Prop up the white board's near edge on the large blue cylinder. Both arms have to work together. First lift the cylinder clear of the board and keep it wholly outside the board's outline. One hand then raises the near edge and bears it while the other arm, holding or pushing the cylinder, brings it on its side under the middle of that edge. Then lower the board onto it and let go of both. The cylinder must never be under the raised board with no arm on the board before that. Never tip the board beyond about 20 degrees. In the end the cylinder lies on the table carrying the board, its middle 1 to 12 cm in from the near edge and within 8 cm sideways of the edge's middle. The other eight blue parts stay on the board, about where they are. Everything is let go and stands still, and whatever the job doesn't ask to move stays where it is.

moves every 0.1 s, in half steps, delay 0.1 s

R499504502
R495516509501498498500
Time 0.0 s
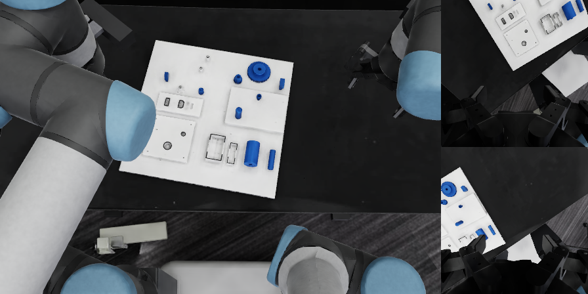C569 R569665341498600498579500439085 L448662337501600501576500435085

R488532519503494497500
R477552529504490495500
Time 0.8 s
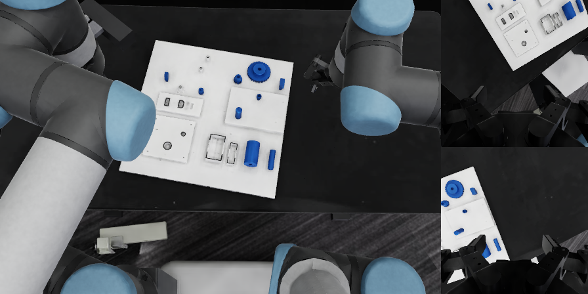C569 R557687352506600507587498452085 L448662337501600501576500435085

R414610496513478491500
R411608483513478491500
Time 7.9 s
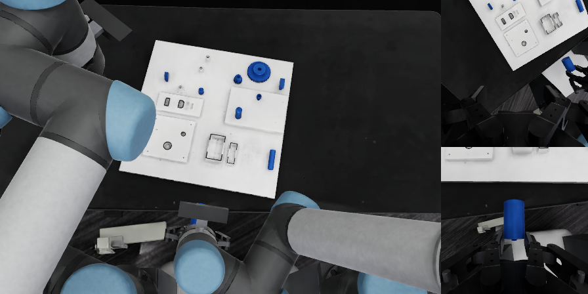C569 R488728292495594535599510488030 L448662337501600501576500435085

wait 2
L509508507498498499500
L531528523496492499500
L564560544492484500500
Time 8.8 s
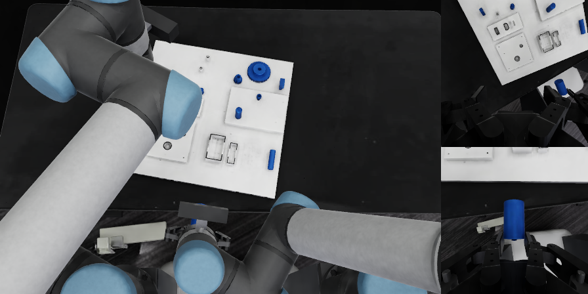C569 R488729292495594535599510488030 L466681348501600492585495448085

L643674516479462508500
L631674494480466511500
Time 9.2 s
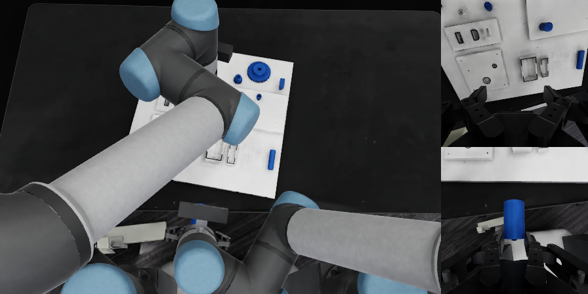C569 R488729292495594535599510488030 L491712350499598480595495470085

L565610469490478512500
L540570478494486507500
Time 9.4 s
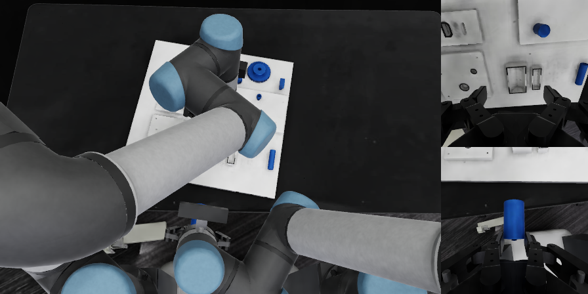C569 R488729292495594535599510488030 L499725348496597475598499478085

L518532489497494503500
L505508497
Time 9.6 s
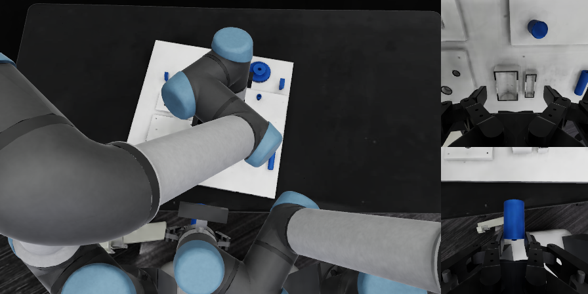C569 R488729292495594535599510488030 L502730346495596474598500482085

hold
hold
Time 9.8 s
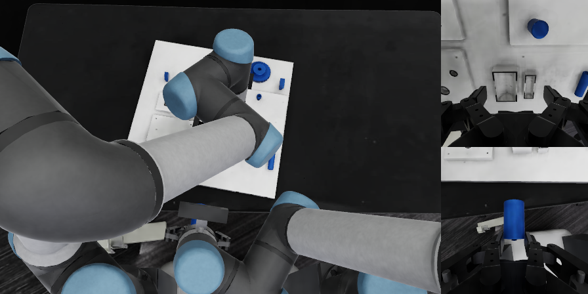C569 R488729292495594535599510488030 L502731345495596473598500483085

hold
L501512498
L499524496
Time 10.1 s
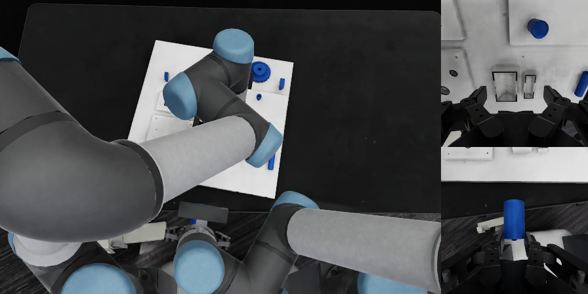C569 R488729292495594535599510488030 L503731345495596473598500483085

L499524496
L499522496
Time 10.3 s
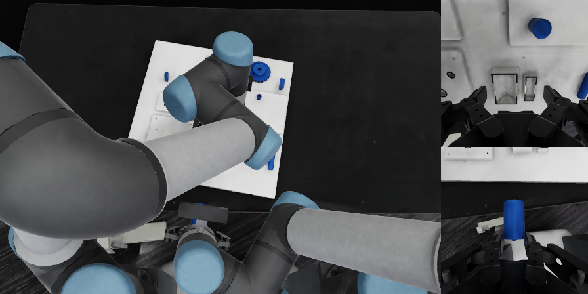C569 R488729292495594535599510488030 L502733345495596473598500482085

L500524494
L500522494
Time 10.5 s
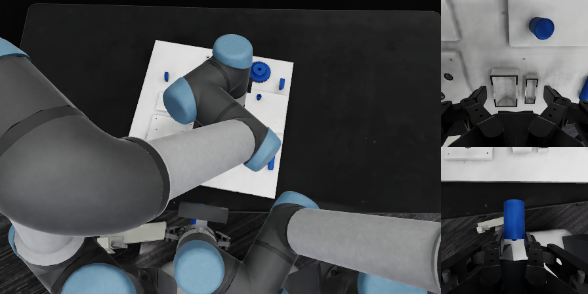C569 R488729292495594535599510488030 L502735345495596473598500482085

L499514496
L501506498
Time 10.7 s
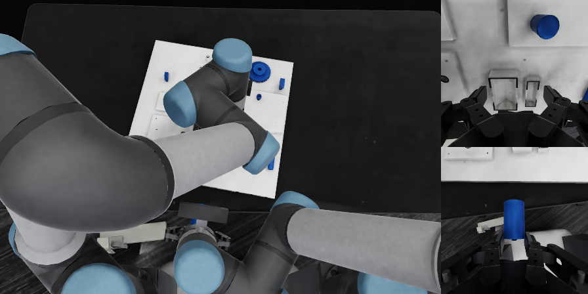C569 R488729292495594535599510488030 L502737344495596473598500482085

L501504498
L501502498500500500460
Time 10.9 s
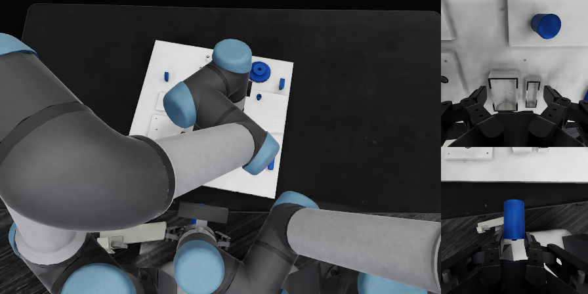C569 R488729292495594535599510488030 L502737344495596473598500482085

L500502500500500500460
L500502500500500500460
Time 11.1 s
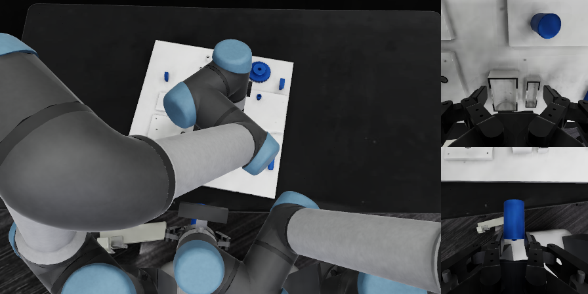C569 R488729292495594535599510488030 L502737344495596473598500482077

L500500500500500500460
L497496497500500500460
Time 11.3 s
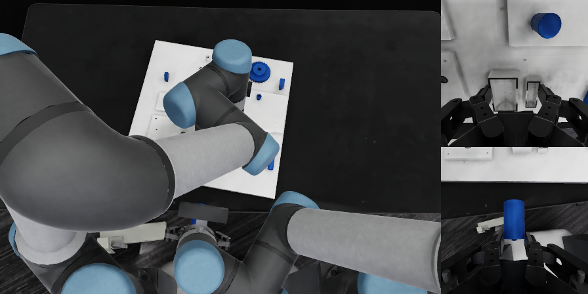C569 R488729292495594535599510488030 L502737344495596473598500482069

L500498500502500499460
L500500500500500500490
